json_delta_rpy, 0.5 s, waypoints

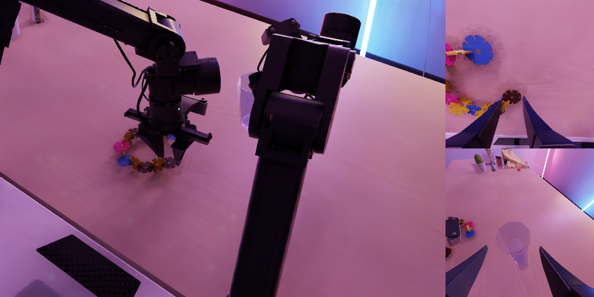R 474 -36 132, 29 80 -53, 94 -35 -1, 86. L 269 54 28, -4 -1 -100, 15 -99 0, 31. Camera -268 -476 707, 60 45 -66, 60 -80 0

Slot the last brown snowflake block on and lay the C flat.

{"right": {"position": {"x": -1.4, "y": 0.1, "z": -0.4}, "rotation": {"roll": 0.0, "pitch": 0.3, "yaw": -0.1}, "grip": 1.00}, "left": {"position": {"x": 3.4, "y": 2.5, "z": 1.8}, "rotation": {"roll": 0.8, "pitch": -1.0, "yaw": 0.7}, "grip": 0.01}}
